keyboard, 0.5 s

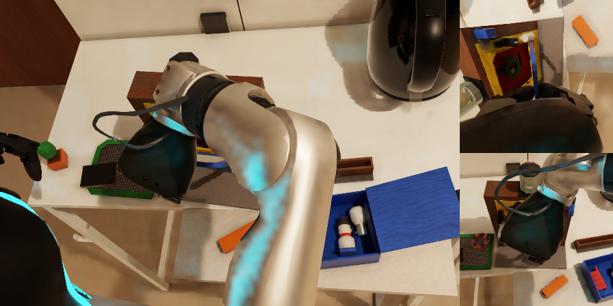R -172 530 293, 1 88 48, -29 47 -84, 5, tips -29 79 123, -24 91 119, -56 44 54. L -413 539 284, 28 94 -21, 59 1 81, 28, tips 7 67 131, 3 101 134, 43 41 59. Camera 708, -17 86 48, 98 20 0

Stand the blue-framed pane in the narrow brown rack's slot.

R> f1 s3 k1 x5 L> z6
